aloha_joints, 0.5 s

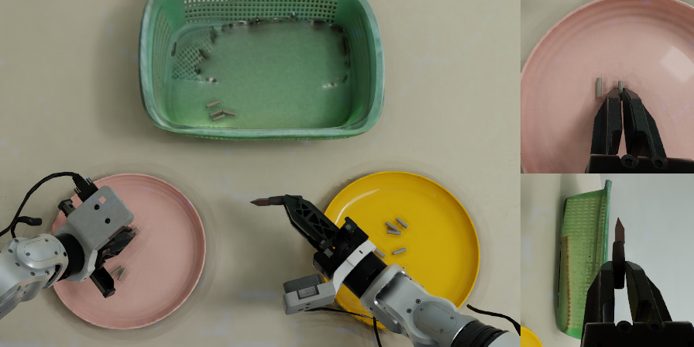R joints -44 -62 85 -9 -23 3 -31, 305 -29 99, 63 78 -5, 6 2 100, 11. L joints -41 83 -70 -16 -68 21 -10, 265 170 23, 45 -44 -78, -69 -72 0, 4. Camera 81 -18 927, 30 3 -95, 11 -99 0
[-0.721, 1.448, -1.223, -0.276, -1.184, 0.367, -0.181, 0.05, -0.772, -1.088, 1.487, -0.158, -0.409, 0.047, -0.547, 0.13]

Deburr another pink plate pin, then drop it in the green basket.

[-0.929, 1.339, -1.237, -0.689, -0.839, 0.611, 0.117, 0.00, -0.772, -1.088, 1.487, -0.158, -0.409, 0.047, -0.547, 0.00]
